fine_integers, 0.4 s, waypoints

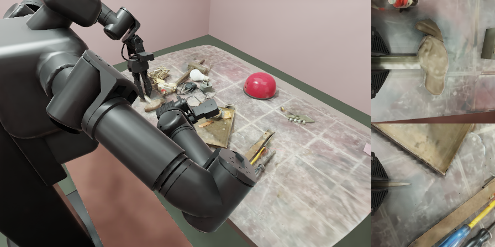R 315 -233 19, 35 -14 -92, -38 -93 0, 13. L 335 216 20, -7 -35 -93, -100 1 7, 21. Camera -67 -641 707, 44 58 -68, 80 -60 0
31507,-23345,1950,29572,-5840,5850,1316,33547,21629,1966,19961,-19919,2892,2107

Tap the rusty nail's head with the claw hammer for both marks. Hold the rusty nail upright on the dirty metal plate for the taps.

31527,-23196,2011,29594,-5728,5856,3512,33545,22003,1736,19995,-19903,2770,4526
